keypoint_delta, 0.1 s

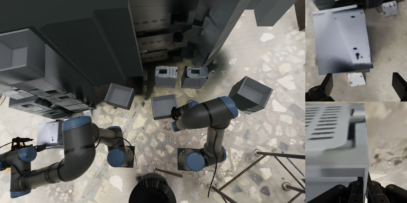R 105 1293 272, -51 86 -6, 13 0 -99, 4. L -820 1011 17, -9 94 33, 100 8 4, 87. Camera 1376, -4 95 30, 100 4 0

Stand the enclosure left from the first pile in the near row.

R500500500500500496499500504 L500500500504500500495500500
